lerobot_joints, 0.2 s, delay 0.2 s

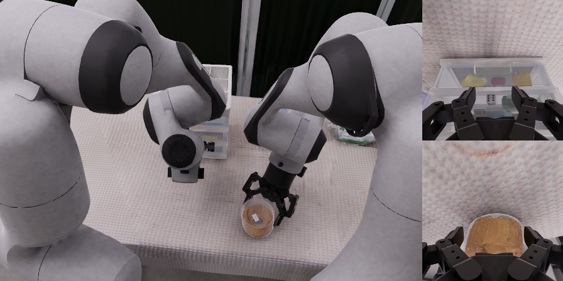R joints 22 17 -6 -147 36 132 -31, 287 -92 22, -50 29 -82, -50 -86 1, 85. L joints -19 9 3 -147 141 160 -22, 458 118 87, 66 3 -75, -5 100 0, 53. Camera -208 3 911, 64 6 -77, 10 -100 1
{"right_j1.pos": 22.5, "right_j2.pos": 17.5, "right_j3.pos": -5.9, "right_j4.pos": -146.7, "right_j5.pos": 36.3, "right_j6.pos": 131.7, "right_j7.pos": -30.6, "right_grip.pos": 100, "left_j1.pos": -19.3, "left_j2.pos": 8.9, "left_j3.pos": 2.7, "left_j4.pos": -146.7, "left_j5.pos": 140.7, "left_j6.pos": 160.1, "left_j7.pos": -22.4, "left_grip.pos": 63}

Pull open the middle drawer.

{"right_j1.pos": 22.5, "right_j2.pos": 17.5, "right_j3.pos": -5.9, "right_j4.pos": -146.7, "right_j5.pos": 36.3, "right_j6.pos": 131.7, "right_j7.pos": -30.6, "right_grip.pos": 100, "left_j1.pos": -20.9, "left_j2.pos": 4.3, "left_j3.pos": 1.5, "left_j4.pos": -153.6, "left_j5.pos": 139.6, "left_j6.pos": 157.2, "left_j7.pos": -23.7, "left_grip.pos": 63}
